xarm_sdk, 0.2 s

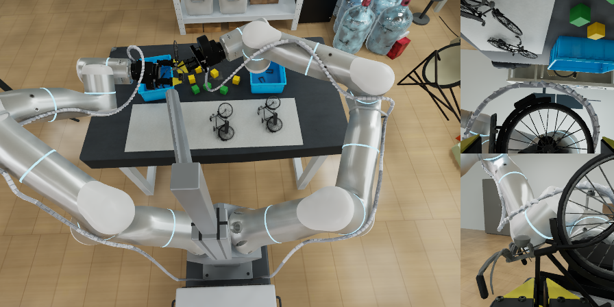R 567 144 276, -41 91 -9, 91 41 -1, 3. L 604 160 225, 5 -98 -18, 100 6 -4, 83. Camera -174 -47 1000, 45 1 -89, -3 -100 -2
right.set_servo_cartesian([567.5, 144.4, 275.5, -175.4, -84.8, 109.5])
right.set_gripper_position(29)
left.set_servo_cartesian([604.0, 160.4, 225.1, -167.3, 79.1, 105.9])
left.set_gripper_position(831)

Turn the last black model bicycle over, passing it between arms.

right.set_servo_cartesian([566.0, 148.8, 267.1, -150.9, -82.0, 81.1])
right.set_gripper_position(0)
left.set_servo_cartesian([612.6, 205.4, 224.4, -184.8, 74.3, 84.9])
left.set_gripper_position(850)
